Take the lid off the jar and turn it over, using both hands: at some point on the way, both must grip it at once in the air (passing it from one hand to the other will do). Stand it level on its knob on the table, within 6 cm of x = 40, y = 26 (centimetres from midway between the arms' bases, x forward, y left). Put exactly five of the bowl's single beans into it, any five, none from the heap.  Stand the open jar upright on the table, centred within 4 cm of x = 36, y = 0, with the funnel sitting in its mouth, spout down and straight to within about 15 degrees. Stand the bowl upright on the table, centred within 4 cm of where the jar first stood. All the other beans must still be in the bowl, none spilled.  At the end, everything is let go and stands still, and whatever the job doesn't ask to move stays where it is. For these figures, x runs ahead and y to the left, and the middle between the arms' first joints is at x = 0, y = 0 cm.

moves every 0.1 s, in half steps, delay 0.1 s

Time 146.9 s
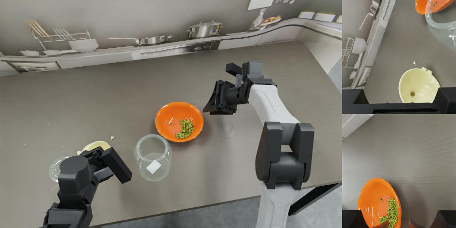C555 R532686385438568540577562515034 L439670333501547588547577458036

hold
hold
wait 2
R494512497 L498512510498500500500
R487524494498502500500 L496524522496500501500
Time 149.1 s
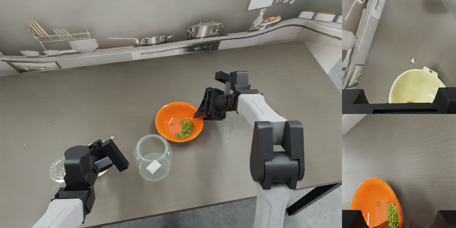C555 R524695385438567541577561517034 L434685345499551586548576456036

R501504494 L502472523508502501500
L502472523508502499500
L503478517506502499500
L503488509
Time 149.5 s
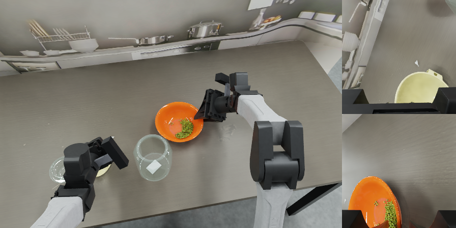C555 R525696384439568541578561515034 L434683347500549587548577457036

L501496504
L502498502
hold
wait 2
R500498502500500500466 L500498502502500500464
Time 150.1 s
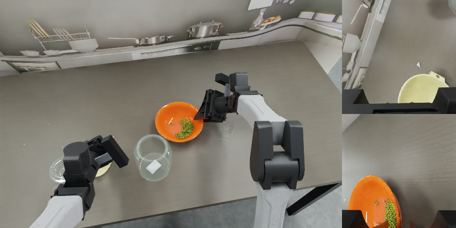C555 R525696384439568540578561515034 L434682347500548588548577458036

R500498502500500500466 L500498500502500500464
R500498502500500500482 L500502500500500500480
R499498504 L500504498
R499498504 L498504498
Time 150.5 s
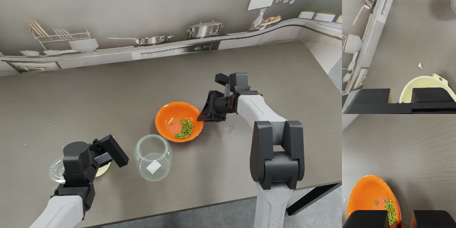C555 R525697383439568540578561514004 L434681348500547588548578459003

R500498502
R499498504
L500504498
hold
R500498502
R500480510506500501496 L499472506506500501497
R499462516510500500496 L500442512512500500497
R497450518512500500496 L501412518516500501497
R496436522514500500496 L502384521522500500497
R492424525516498503496 L504368521528500501497
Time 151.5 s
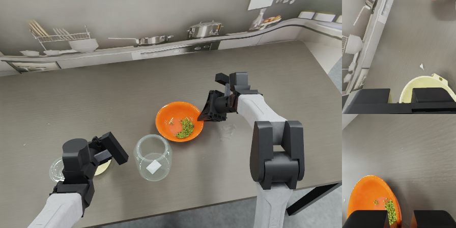C555 R525696384440569540578561514004 L434678349500547588548578459003

R492426523516498503496 L505386515524500500497
R480434519513496504496 L510396510515500497497
R470444511508496503496 L517398507508502491497
R460448509503496505496 L523380510510502488497
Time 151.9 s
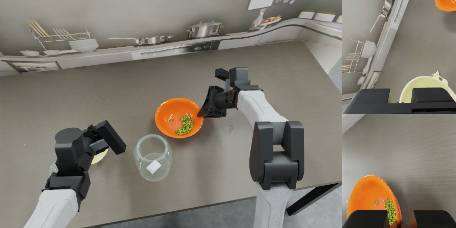C555 R524692385440569540579560515004 L434665352500543590548579462003

R466454510505498505496 L523386510516500489497
R450464518505500505496 L534392502510500479497
R433474523503502505496 L548408494499500469497
R432474527503502505496 L547416496499500469497
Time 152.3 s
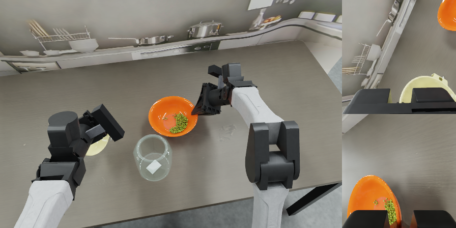C555 R518689385439569539579560516004 L436654353502545589552576461003

R423474523503502507496 L551410499502500464497
R421474525505504507496 L554422495495500460497
R428472526505506507496 L553436497492500462497
R424472519505506507496 L557446502492498462497
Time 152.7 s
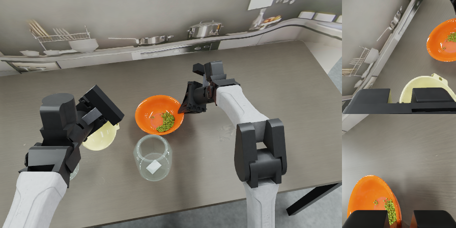C555 R505690387439570537578560517004 L442641352509548587563565458003

R418472516505506507496 L557460498487498461497
R422472515505506507496 L554468495486498463497
R419470510505506507496 L556474492485498461497
R415470507503506507496 L560482484481496458497
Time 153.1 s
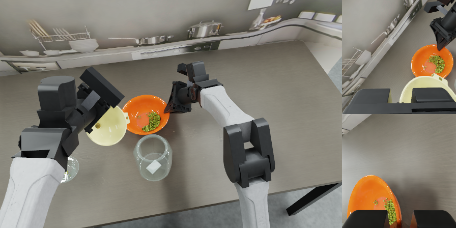C555 R492690387439570537578560517004 L448636352516554583574550454003

R437470511505506507496 L551488487486498465497
R434472507505506507496 L555490487486496463497
R430476506505506507496 L560492484483496460497
R441476510505506507496 L553492489486498465497
